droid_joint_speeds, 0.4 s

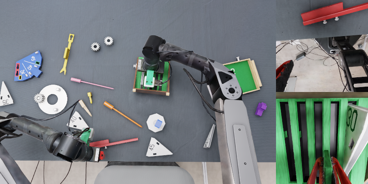R joints 26 173 -110 -4 -87 -107, 473 -47 67, -18 2 -98, 13 99 0, 7. L joints -24 133 -20 6 89 -108, 134 196 157, -25 -6 -97, -8 -99 9, 98. Camera 279 0 995, 11 1 -99, -2 -100 -1

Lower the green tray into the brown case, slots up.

[-0.03, 0.01, -0.04, -0.02, 0.01, -0.03, 1.00, 0.00, 0.00, 0.00, 0.00, 0.00, 0.00, 0.00]
